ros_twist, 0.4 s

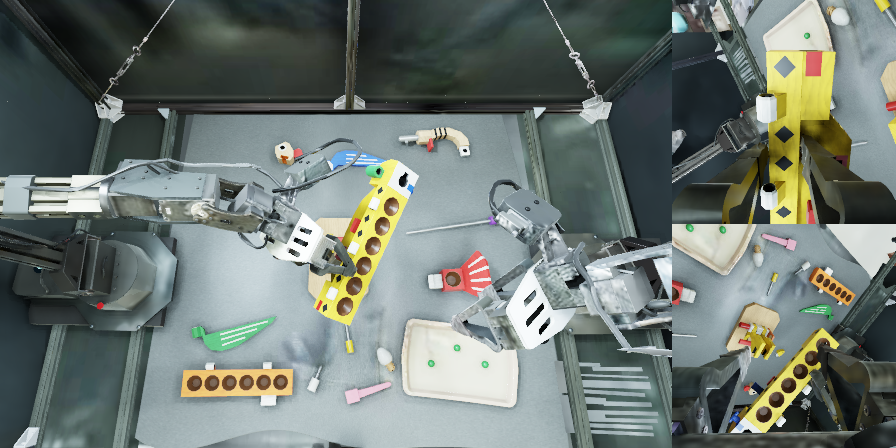R -91 -136 337, 0 53 -85, -50 74 45, 59. L -27 22 274, -21 -75 -63, 41 52 -75, 22. Camera -146 29 828, 32 1 -95, 1 -100 0

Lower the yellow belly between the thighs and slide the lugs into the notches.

right_twist: {linear: {x: 0.078, y: 0.075, z: -0.016}, angular: {x: 0.13, y: 0.24, z: -0.65}}
right_gripper: {position: 0.060}
left_twist: {linear: {x: -0.002, y: 0.001, z: 0.001}, angular: {x: 0.00, y: 0.00, z: -0.01}}
left_gripper: {position: 0.000}
